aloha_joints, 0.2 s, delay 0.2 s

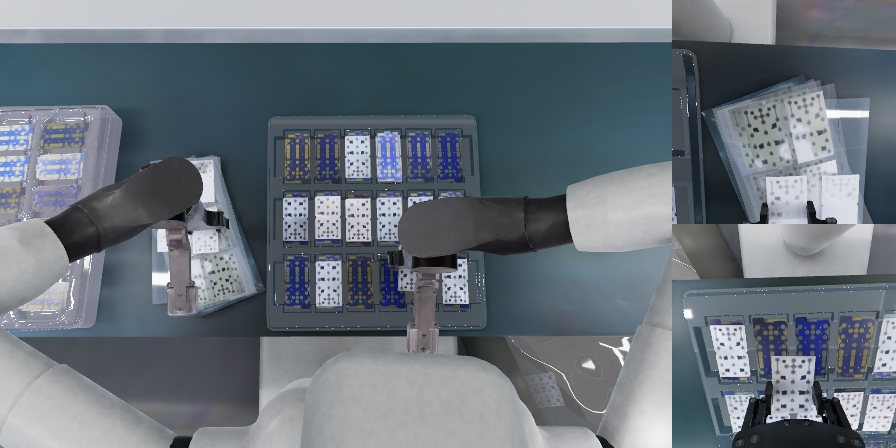R joints 92 25 -124 -115 -10 4 59, 255 -70 75, -2 0 -100, 3 100 -1, 43. L joints -90 59 127 -105 34 -29 -48, 324 283 41, -1 0 -100, -7 100 0, 43. Camera 131 55 1137, 18 0 -98, 0 -100 0
[-1.568, 1.036, 2.218, -1.825, 0.601, -0.513, -0.836, 0.61, 1.610, 0.439, -2.172, -2.009, -0.176, 0.065, 1.022, 0.60]

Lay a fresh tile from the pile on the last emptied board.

[-1.586, 1.046, 2.212, -1.892, 0.571, -0.475, -0.884, 0.51, 1.662, 0.639, -2.237, -2.054, -0.178, 0.005, 1.003, 0.51]
